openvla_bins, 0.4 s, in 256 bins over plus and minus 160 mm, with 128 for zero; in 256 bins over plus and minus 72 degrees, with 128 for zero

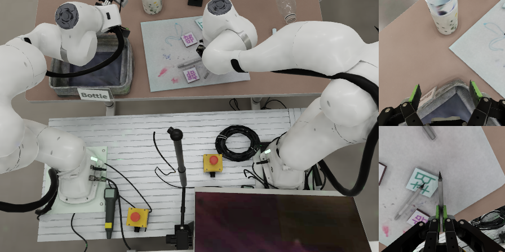R 87 -234 1231, 1 31 95, 88 45 -16, 8. L -272 -377 1198, 18 -24 96, 86 52 -3, 88. Camera 1155, 0 -30 -95

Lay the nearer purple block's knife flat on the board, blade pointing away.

165 117 131 128 119 100 0 128 128 128 128 128 128 255
